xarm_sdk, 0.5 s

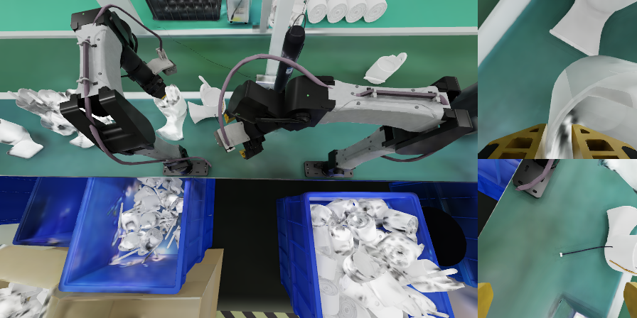R 52 78 240, 11 53 -84, 83 42 37, 93. L 243 359 208, 10 -12 -99, -72 -69 1, 16. Camera -154 53 692, 28 3 -96, 2 -100 -3
right.set_servo_cartesian([51.9, 78.3, 240.3, 156.0, -23.2, 126.7])
right.set_gripper_position(841)
left.set_servo_cartesian([242.6, 359.5, 208.3, 179.3, -9.1, -45.9])
left.set_gripper_position(145)

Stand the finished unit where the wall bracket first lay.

right.set_servo_cartesian([36.3, 100.2, 238.2, 159.3, -14.5, 142.7])
right.set_gripper_position(848)
left.set_servo_cartesian([219.6, 278.9, 227.4, 180.8, -11.9, -47.2])
left.set_gripper_position(0)
